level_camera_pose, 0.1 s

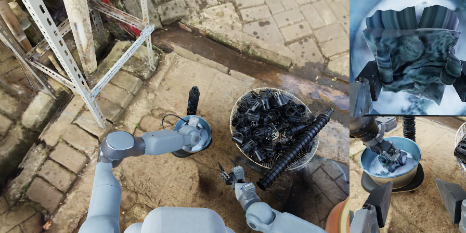R 238 1220 297, -28 51 81, 95 0 33, 54. L 101 1390 489, 10 93 36, 95 1 -30, 63. Camera 1519, 1 92 39, 100 -1 0
R559805324472551581595500533054 L525847372510593536595501470063

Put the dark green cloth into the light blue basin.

R559805324472551581594500533055 L525851371510593535596501471058
